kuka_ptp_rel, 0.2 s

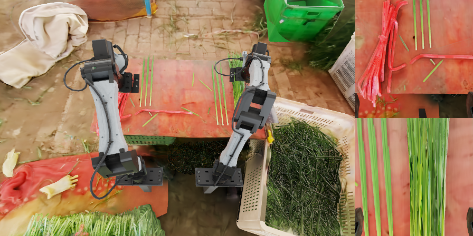R joints -18 113 99 -52 -7 -13, 455 -308 140, 41 -1 -91, -6 -100 -1, 98. L joints 12 76 98 -83 6 12, 274 222 314, 49 1 -87, -1 -100 -1, 98. Camera -191 20 921, 47 -1 -88, 1 -100 1

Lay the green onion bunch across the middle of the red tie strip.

R: PTP_REL {A1 -0.21, A2 4.57, A3 2.57, A4 2.44, A5 0.09, A6 0.21}
